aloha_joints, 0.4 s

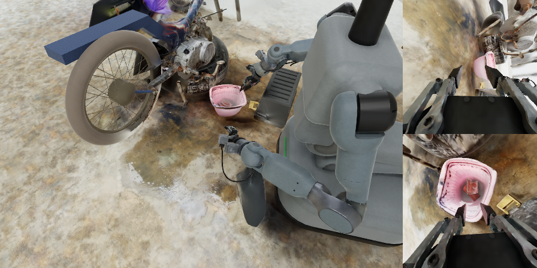R joints -109 50 49 116 106 -24 42, 277 -410 181, 44 1 -90, -71 -61 -36, 35. L joints 79 -70 -2 -104 -71 30 -10, 340 -67 188, 46 -71 -53, -2 -61 80, 52. Camera 304 670 1151, 12 -58 -80, -98 -21 0
[1.384, -1.221, -0.043, -1.814, -1.248, 0.523, -0.173, 0.52, -1.904, 0.879, 0.848, 2.031, 1.853, -0.421, 0.737, 0.34]

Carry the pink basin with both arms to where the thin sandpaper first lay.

[1.269, -1.273, 0.078, -1.759, -1.368, 0.525, -0.314, 0.51, -1.955, 0.817, 0.902, 1.931, 1.962, -0.448, 0.610, 0.40]
